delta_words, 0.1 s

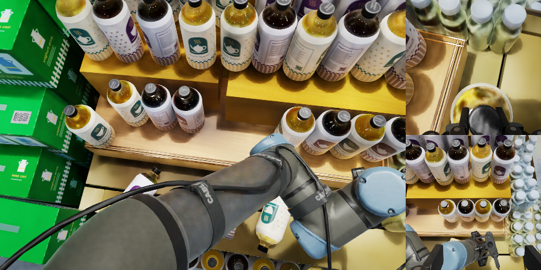R 331 249 60, 6 88 48, 99 2 -15, 88. L 357 730 68, 37 93 4, 11 0 -99, 31. Camera 953, -6 95 32, 100 6 0

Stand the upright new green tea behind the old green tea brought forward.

L right 2 up 4 away 1 tipaway 0 close 31
